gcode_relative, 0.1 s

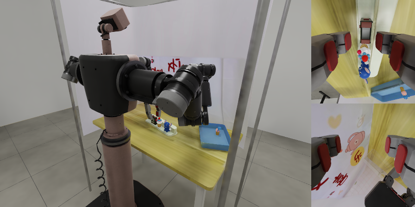R 566 -105 227, 53 61 -59, -75 2 -66, 106. L 393 54 72, -4 -21 -98, 97 -23 1, 59. Camera -414 -637 572, 72 61 -34, 64 -76 0

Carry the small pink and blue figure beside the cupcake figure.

T1 G91 G1 X-1.1 Y-22.1 Z-9.4 A1.3 B3.2 C-5.5 S106.0
T2 G91 G1 X1.6 Y4.4 Z12.4 A0.1 B0.1 C0.0 S59.7
